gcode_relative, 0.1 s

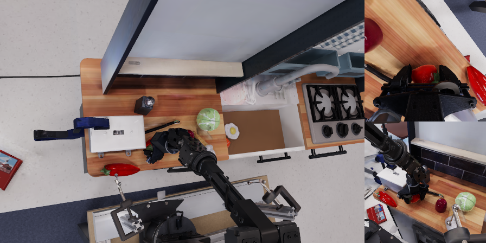R 212 -1 123, 10 11 -99, -74 67 0, 42. Camera 158 247 800, 15 -43 -89, -10 -90 42

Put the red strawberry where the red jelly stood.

G91 G1 X2.3 Y-6.9 Z15.8 A-0.1 B0.2 C1.7 S23.5
